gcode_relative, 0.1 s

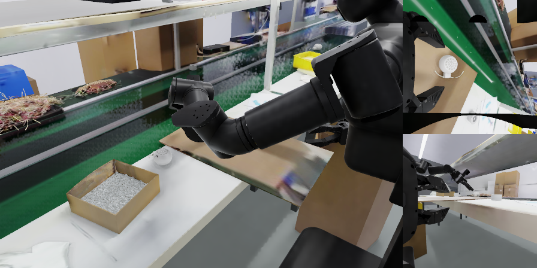R 221 -280 10, 72 69 -8, -4 -7 -100, 44. L 598 -26 63, 39 -59 -71, -83 -56 0, 105. Camera -88 802 610, 55 -67 -49, -78 -63 0

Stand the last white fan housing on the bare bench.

T1 G91 G1 X-1.6 Y1.9 Z-1.5 A0.4 B0.3 C-0.5 S43.2
T2 G91 G1 X0.2 Y0.4 Z0.1 A0.0 B0.0 C0.0 S105.7
